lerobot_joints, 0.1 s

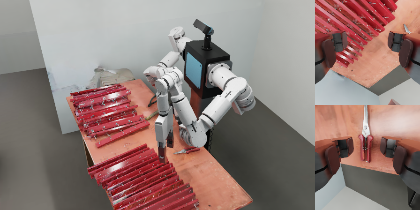R joints 157 -115 19 79 -120 85 94, 221 227 69, 0 47 -88, -3 -88 -47, 73. L joints -148 -74 113 -107 -70 148 -22, 436 430 204, -9 -2 -100, -67 -73 7, 102. Camera 871 1474 1298, -28 -78 -56, -94 34 0
{"right_j1.pos": 157.0, "right_j2.pos": -115.3, "right_j3.pos": 19.1, "right_j4.pos": 78.7, "right_j5.pos": -120.4, "right_j6.pos": 84.5, "right_j7.pos": 94.0, "right_grip.pos": 72, "left_j1.pos": -148.3, "left_j2.pos": -73.7, "left_j3.pos": 113.4, "left_j4.pos": -107.0, "left_j5.pos": -70.1, "left_j6.pos": 148.1, "left_j7.pos": -22.3, "left_grip.pos": 100}

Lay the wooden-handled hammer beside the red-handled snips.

{"right_j1.pos": 158.4, "right_j2.pos": -115.0, "right_j3.pos": 19.4, "right_j4.pos": 79.2, "right_j5.pos": -119.0, "right_j6.pos": 86.3, "right_j7.pos": 93.6, "right_grip.pos": 71, "left_j1.pos": -148.3, "left_j2.pos": -73.7, "left_j3.pos": 113.4, "left_j4.pos": -107.0, "left_j5.pos": -70.1, "left_j6.pos": 148.1, "left_j7.pos": -22.3, "left_grip.pos": 100}
